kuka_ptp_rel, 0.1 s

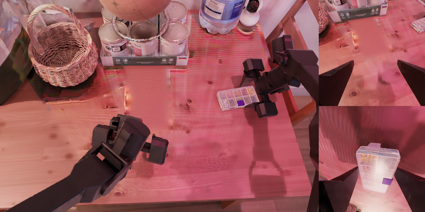R joints -6 135 108 -55 -21 76, 486 -288 25, 16 34 -93, -97 -13 -21, 64. L joints -43 91 51 -7 -19 -19, 336 63 107, 69 -21 -69, -29 -96 0, 86. Camera 53 17 788, 47 -2 -88, -5 -100 0

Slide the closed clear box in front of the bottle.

R: PTP_REL {A1 0.01, A2 0.06, A3 -0.23, A4 0.25, A5 0.03, A6 0.00}
R: GRIP(59.8)
